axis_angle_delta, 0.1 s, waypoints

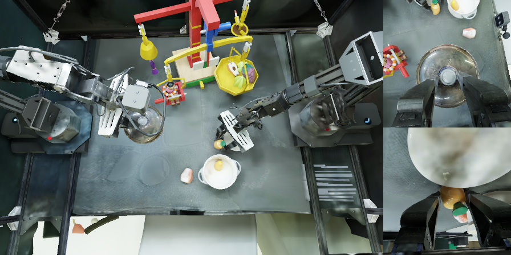R -74 -110 17, -23 40 -89, -87 -50 0, 33. L -58 131 261, -9 -47 -88, -98 18 0, 25. Camera -257 -3 828, 29 0 -96, -2 -100 0

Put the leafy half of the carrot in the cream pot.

right position: 0.0 0.0 0.0; rotation: 0.96 0.06 0.27 0.2; gripper: 0.0
left position: 0.0 0.0 0.0; rotation: 0.91 0.34 -0.25 0.1; gripper: 0.0
